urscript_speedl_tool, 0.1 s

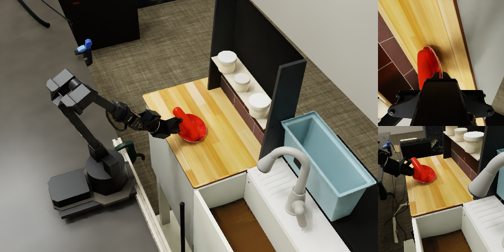R -40 987 943, 59 67 45, -77 64 4, 5. Camera 1030, 0 72 69, 100 0 0

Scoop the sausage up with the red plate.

speedl(in_tool([0.000, 0.000, 0.000, 0.00, 0.00, 0.00]), a=5)
rq_move(255)
